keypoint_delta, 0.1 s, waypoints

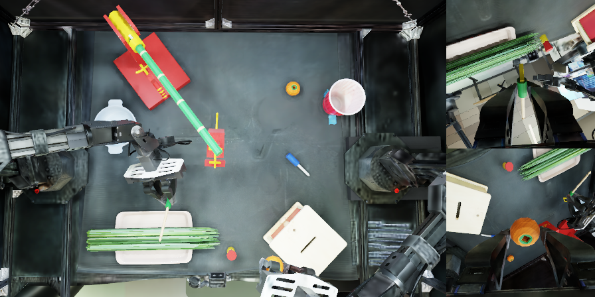R 118 691 -193, -31 94 14, -90 -33 28, 42. L -120 865 -78, 32 60 -74, 93 -36 10, 11. Camera 1005, 2 100 6, 100 -2 0

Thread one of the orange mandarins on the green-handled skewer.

R463477506456484514533510496 L502498492510487498531478495
